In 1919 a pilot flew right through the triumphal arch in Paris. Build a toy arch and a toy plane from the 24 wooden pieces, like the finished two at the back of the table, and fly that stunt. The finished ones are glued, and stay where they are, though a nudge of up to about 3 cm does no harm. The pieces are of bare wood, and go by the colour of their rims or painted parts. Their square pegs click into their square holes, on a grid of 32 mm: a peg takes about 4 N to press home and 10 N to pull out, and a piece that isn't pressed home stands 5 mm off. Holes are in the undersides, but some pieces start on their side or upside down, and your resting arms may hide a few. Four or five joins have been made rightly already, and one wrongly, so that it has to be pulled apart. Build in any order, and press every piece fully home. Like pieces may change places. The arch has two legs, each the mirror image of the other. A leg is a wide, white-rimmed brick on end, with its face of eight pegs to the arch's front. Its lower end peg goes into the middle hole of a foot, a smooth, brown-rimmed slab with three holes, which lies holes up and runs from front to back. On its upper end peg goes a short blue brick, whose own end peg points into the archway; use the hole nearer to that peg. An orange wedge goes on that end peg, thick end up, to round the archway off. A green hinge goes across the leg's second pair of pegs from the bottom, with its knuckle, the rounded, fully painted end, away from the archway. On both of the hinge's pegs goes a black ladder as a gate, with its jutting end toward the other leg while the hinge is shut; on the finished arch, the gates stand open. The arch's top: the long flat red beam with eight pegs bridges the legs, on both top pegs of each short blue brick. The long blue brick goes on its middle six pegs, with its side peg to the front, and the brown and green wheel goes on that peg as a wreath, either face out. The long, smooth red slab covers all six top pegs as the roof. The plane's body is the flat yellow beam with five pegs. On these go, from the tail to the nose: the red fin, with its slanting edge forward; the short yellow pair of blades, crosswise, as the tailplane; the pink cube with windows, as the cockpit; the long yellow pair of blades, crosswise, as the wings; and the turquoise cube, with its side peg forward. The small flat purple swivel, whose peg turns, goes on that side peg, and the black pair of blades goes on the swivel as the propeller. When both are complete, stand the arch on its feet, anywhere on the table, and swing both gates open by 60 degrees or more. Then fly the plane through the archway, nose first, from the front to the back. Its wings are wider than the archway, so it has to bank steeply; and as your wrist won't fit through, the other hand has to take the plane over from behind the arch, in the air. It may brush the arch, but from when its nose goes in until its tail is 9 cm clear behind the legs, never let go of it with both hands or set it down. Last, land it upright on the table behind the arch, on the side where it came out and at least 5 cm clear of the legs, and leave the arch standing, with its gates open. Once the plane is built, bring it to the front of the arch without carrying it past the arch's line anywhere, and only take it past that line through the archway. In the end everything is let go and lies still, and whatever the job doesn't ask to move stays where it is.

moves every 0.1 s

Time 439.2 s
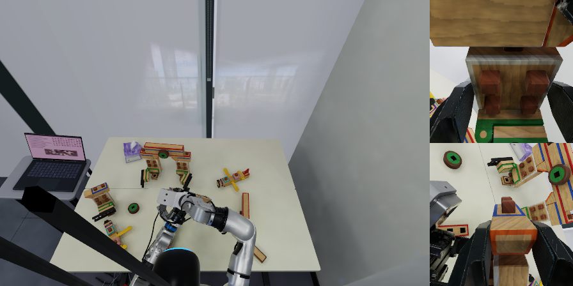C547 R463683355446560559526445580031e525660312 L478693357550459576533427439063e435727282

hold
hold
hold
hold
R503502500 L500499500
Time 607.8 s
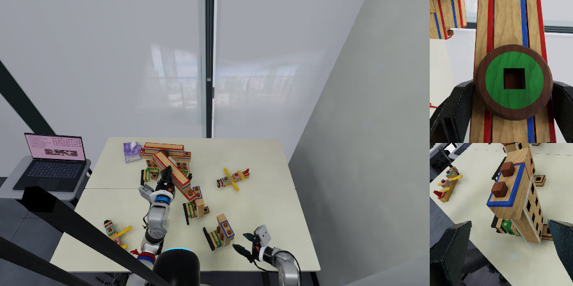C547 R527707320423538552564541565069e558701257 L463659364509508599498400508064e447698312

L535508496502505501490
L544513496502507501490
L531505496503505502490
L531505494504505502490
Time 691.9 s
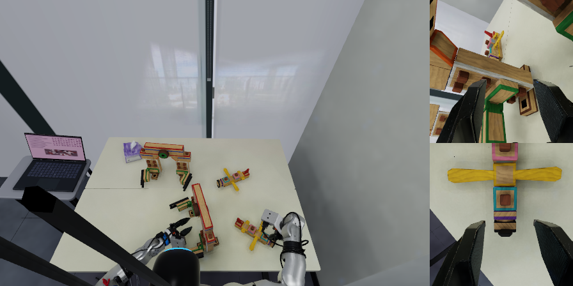C547 R565724332477597512554502584044e560680282 L480726344577518561514589456045e413713282

done
